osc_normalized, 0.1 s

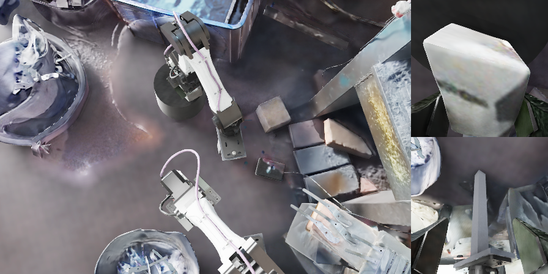R -136 -23 454, 0 -1 -100, 83 55 0, 87. L -101 464 234, -13 22 -97, 87 49 -1, 70. Camera -121 0 1571, 3 19 -98, 98 -18 0

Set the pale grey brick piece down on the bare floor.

[0.000, 0.000, 0.000, 0.000, 0.000, 0.000, -1.00, -0.001, 0.001, -0.002, 0.000, 0.000, 0.000, 0.33]
